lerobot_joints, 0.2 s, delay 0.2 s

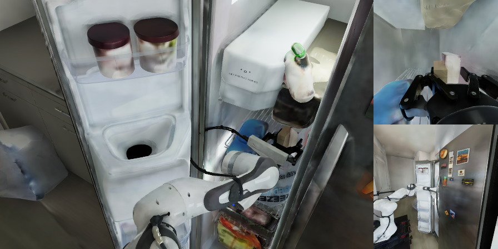R joints 44 68 -69 -71 -146 159 25, 923 5 99, 98 -18 13, -18 -98 0, 72. Camera 41 -87 905, 63 38 -68, 51 -86 0
{"j1.pos": 44.3, "j2.pos": 68.5, "j3.pos": -68.9, "j4.pos": -71.0, "j5.pos": -145.7, "j6.pos": 159.5, "j7.pos": 25.1, "grip.pos": 83}

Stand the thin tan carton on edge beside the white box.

{"j1.pos": 44.9, "j2.pos": 68.1, "j3.pos": -69.1, "j4.pos": -71.9, "j5.pos": -145.7, "j6.pos": 159.4, "j7.pos": 25.0, "grip.pos": 83}
